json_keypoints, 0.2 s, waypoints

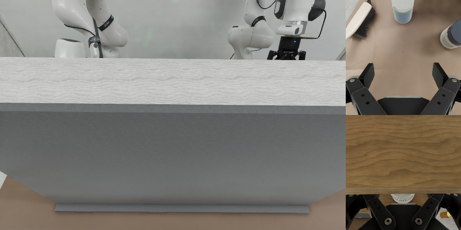R 758 -350 298, 81 0 -59, 0 -100 -1, 87. L 372 448 273, 47 0 -88, 0 -100 0, 88. Camera 1055 -30 879, -60 0 -80, -1 100 1
{"right": {"points": [660.8, -350.4, 368.7, 757.8, -296.7, 298.1, 757.3, -403.7, 297.2]}, "left": {"points": [316.0, 447.7, 379.2, 371.9, 394.3, 272.8, 371.9, 501.9, 273.2]}}

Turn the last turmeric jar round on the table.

{"right": {"points": [612.5, -344.7, 395.8, 708.0, -290.4, 323.5, 708.8, -398.0, 323.8]}, "left": {"points": [315.7, 447.9, 378.5, 371.6, 394.0, 272.4, 371.6, 501.6, 272.3]}}
